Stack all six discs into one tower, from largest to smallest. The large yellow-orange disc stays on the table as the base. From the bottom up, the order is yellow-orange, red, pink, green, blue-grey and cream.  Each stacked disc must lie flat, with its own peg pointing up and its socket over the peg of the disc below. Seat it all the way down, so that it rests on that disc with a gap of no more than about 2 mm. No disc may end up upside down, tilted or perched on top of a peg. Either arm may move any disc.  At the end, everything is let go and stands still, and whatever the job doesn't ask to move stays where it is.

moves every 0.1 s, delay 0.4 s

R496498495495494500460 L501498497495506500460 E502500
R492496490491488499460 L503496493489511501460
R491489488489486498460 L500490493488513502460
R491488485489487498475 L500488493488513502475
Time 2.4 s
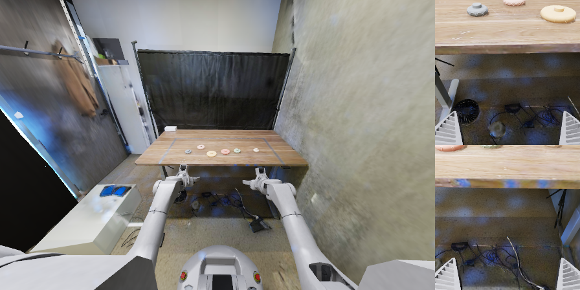C530 R565662406500566575600499500119e556600261 L455658410501564577600501498119e437599264 E500530

R489485482489487497484 L498487490488513503484
R487484479488487496500 L498487489488513504500
R487481478489488496500 L496486488488512505500
R495481476488489493500e582456544 L492485488488511506500e439424541
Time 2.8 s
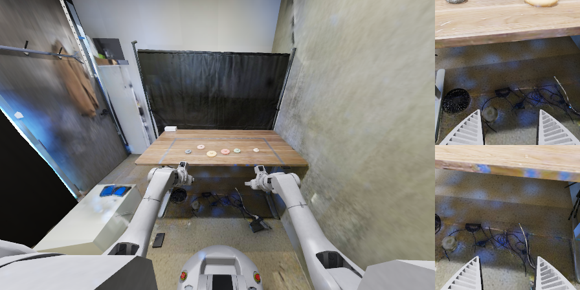C530 R560660400488576564598500518052e566599267 L457656406513576564598500480052e428593273 E500530

R497483477489491493500e569456540 L485487488490508507500e451431534
R498480469487490492500e564449544 L479484485489509508500e459424536
R498477465486489491500e556443546 L478480485489509509500e470422537
R502477472488491491500e542448541 L477477497493506508500e483440528
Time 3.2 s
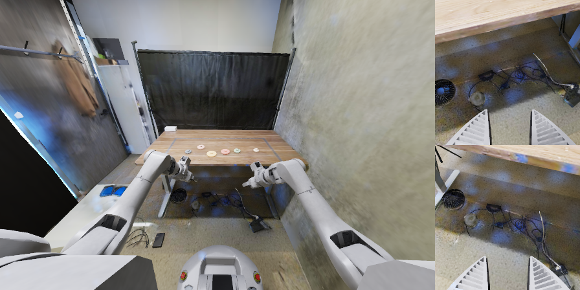C530 R550656393479583552594502534049e581594275 L463653401522584550593498463049e415578286 E500530

R503473474489491491500e532447542 L481472505496505507500
R499470479490491491500e520448541 L498478491493509505500
R499472495495494494500e508461532 L497479495495507504500
R493472499497494495500 L496477498495506505500
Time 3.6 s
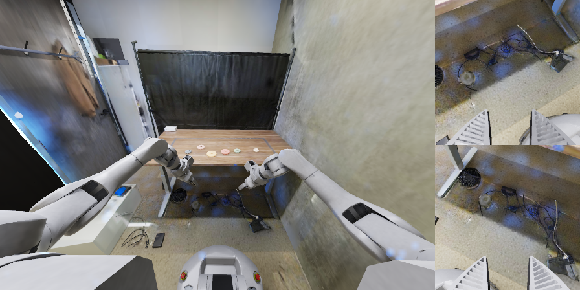C530 R543653381478590537588502547049e595582286 L460649393519592534587500451049e405556298 E500530

R487480486494492494500 L500482491493508506500e514450524
R487481490495493495500e494467526 L500477501496507505500
R489481496496494495500 L503476507497506504500
R490482497496494495500 L503486497495507505500
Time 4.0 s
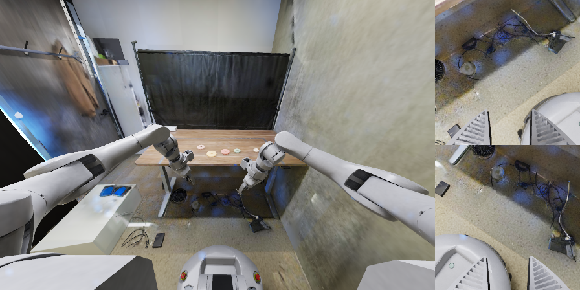C530 R541646371484596522582501557049e601566299 L460646385516597520581499441049e406538307 E500530

R490485496497494495500 L502486499496506505500
R491486498498495497500 L502488500497505504500
R495491500499497498500e496478511 L502491502499503502500
R496492499498497498500e493478511 L502494500498503502500
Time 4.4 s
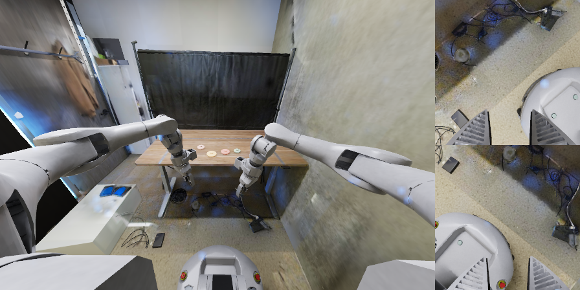C530 R536642364490599511576501565049e598556307 L460641382510599510574500433049e412525314 E500530

R494491502498497497500 L500497496497504503500e518480508
R494492501498497497500 L501495498498504503500e520477508
R495494497498497498500 L504489507500503502500
R496495497498497498500 L505492504499503502500
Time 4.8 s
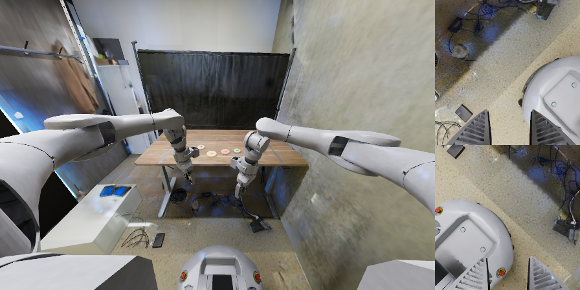C530 R534640361494600506572500569049e595547313 L461638382506600506570500429049e418517318 E500530

R496496497497497498500e490480509 L502496500498503502500
R496494499498497497500e489480509 L501497499498503503500
R495492504 L501497500499502502500e518484504
R495495502 Le513486503
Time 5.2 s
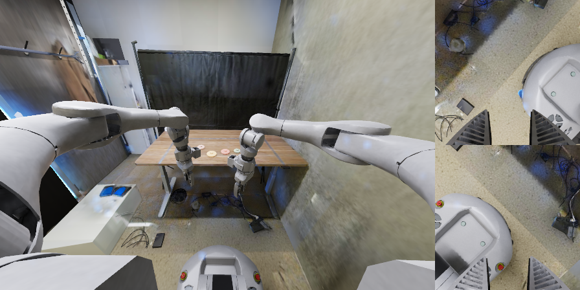C530 R533638360497600502570500572049e591542316 L461637380502600502567500426049e424512320 E500530

R499499502 L502492510
L502497504
hold
L498501500
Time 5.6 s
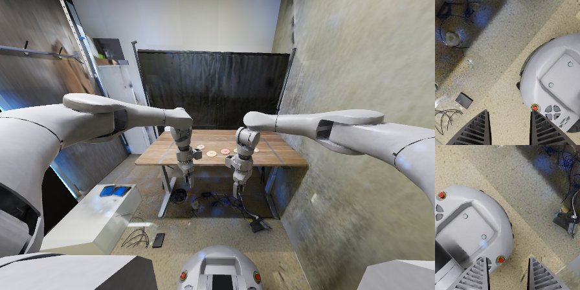C530 R532637360500600500568500574049e588537318 L461637379499600499565500424049e429509321 E500530

hold
hold
hold
hold
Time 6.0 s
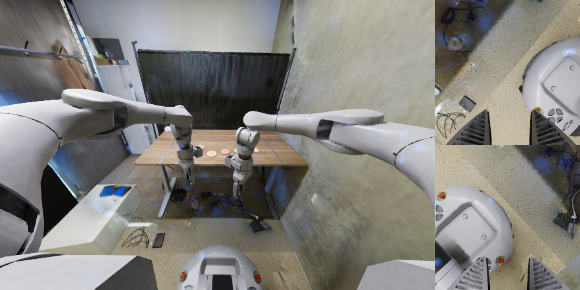C530 R532637360500600500568500574049e588537318 L461636380500600500565501424049e430507321 E500530

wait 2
B505500500
B510500500
B515501500
B519501500
B521501500
B522501500
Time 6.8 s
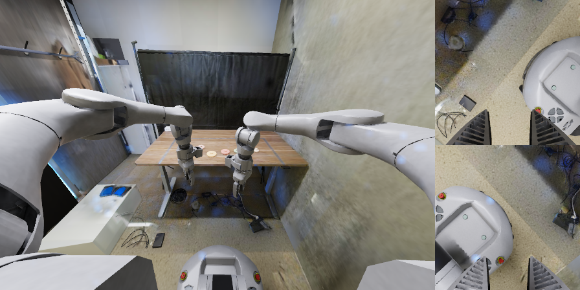C530 R532637360500600500568500574049e588537319 L461636380500600500565501424049e430507322 E500530

B522501500
B522502500
B522502500
B522502500
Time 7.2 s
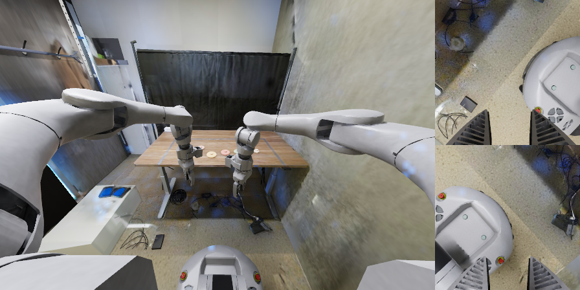C530 R529642363500600500568500574049e585543322 L458642383500600500565501424049e427513324 E500530

B522502500
B522502500
B522502500
B522502500
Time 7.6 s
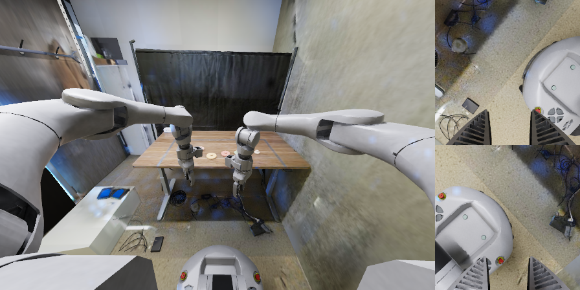C529 R531641365500600500567500574049e587542324 L460641385500600500565501424049e429512326 E500530

B521503500
B521503500
B522503500
B522502500
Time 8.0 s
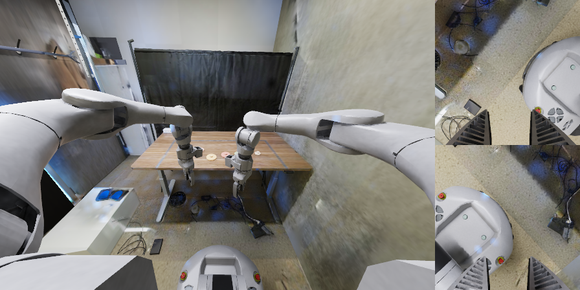C530 R531639362500600500568500573049e588539321 L461638382500600500565501424049e430509324 E500530

B522502500
B522502500
B522502500
B522502500
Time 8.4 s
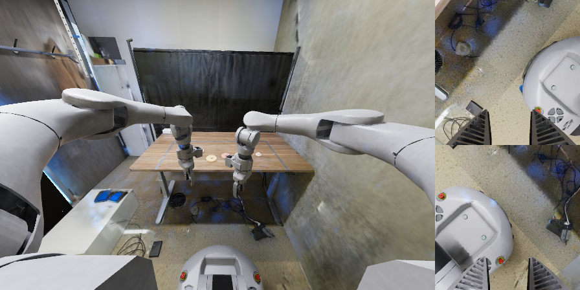C530 R528638364500600500567500574049e585539324 L458638383500600500566501425049e427509325 E500530

B522502500
B522502500
B522502500
B522503500
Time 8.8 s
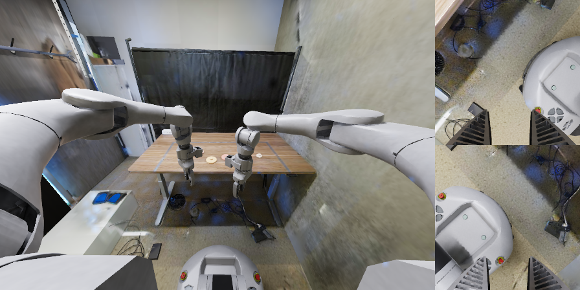C530 R530641363500600500568500573049e586541321 L460641383500600500564501423049e428512325 E500530

B522503500
B522503500
B522502500
B522502500
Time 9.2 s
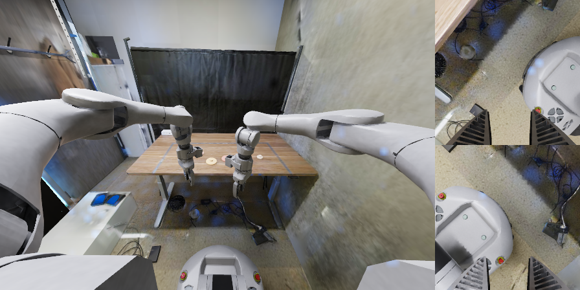C530 R531639366500600500568500573049e587539325 L460638386500600500565501424049e429510328 E500530

B522502500
B522502500
B522502500
B522502500
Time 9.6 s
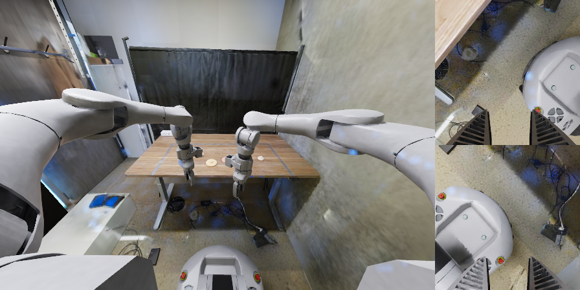C530 R530640363500600500568500573049e586541321 L459640383500600500565501424049e428511324 E500530

B522502500
B522503500
B522503500
B522503500
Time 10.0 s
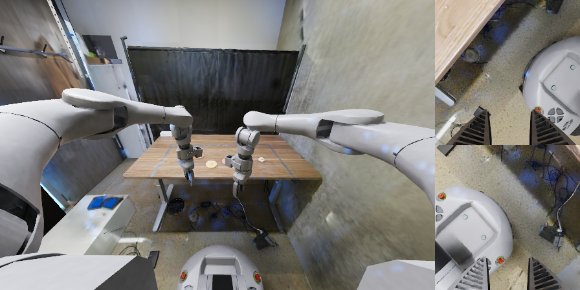C529 R534642363500600500568500574049e590542322 L463641383500600500565501424049e432512324 E500530

B522502500
B522502500
B522502500
B522502500
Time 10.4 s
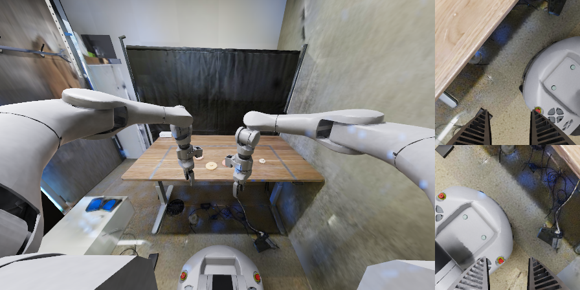C530 R530642361500600500568500573049e586542319 L459641381500600500564501424049e428512323 E500530

B522502500
B522502500
B522502500
B522503500
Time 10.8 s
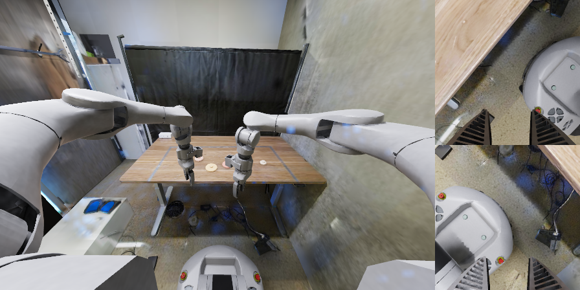C529 R529644365500600500568500574049e585544324 L458643385500600500565501424049e427514326 E500530

B522503500
B522503500
B522502500
B522502500
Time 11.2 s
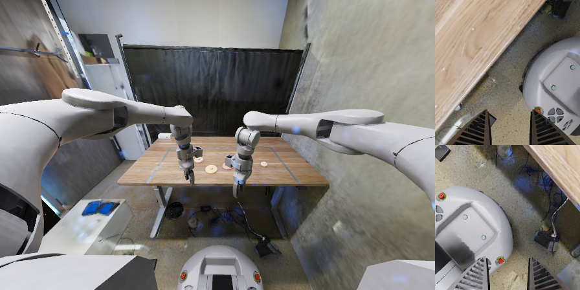C529 R531642361500600500568500573049e587542319 L461641381500600500564501423049e429512323 E500530

B522502500
B522502500
B521502500
B521502500
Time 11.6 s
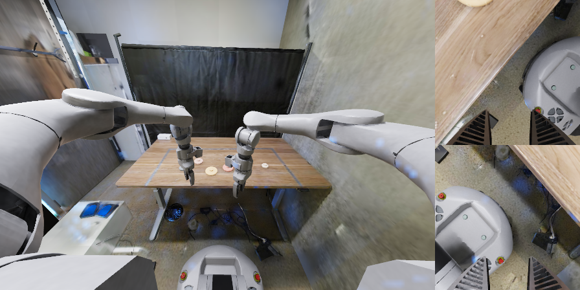C530 R531641363500600500567500574049e588541322 L461640383500600500565501424049e430511324 E500530

B522502500
B522502500
B522503500
B522503500
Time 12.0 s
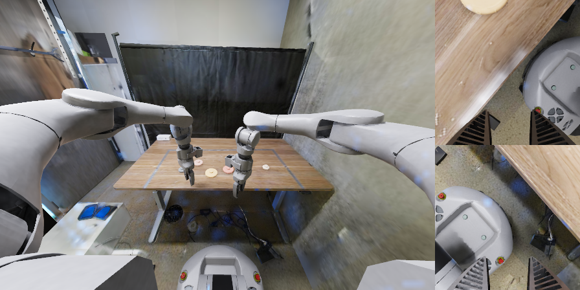C529 R534641364500600500567500574049e591541323 L464640384500600500565501424049e433512325 E500530

B522503500
B522502500
B522502500
B522502500
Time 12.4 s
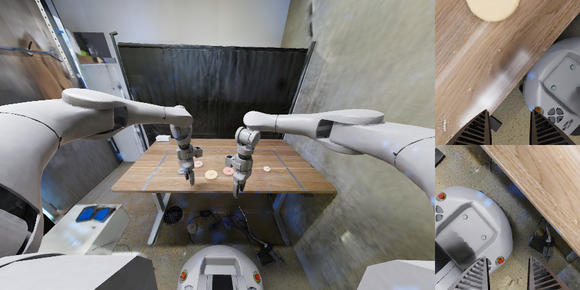C529 R530639365500600500568500573049e587539323 L460638385500600500565501424049e429509326 E500530

B522502500
B522502500
B522502500
B522502500
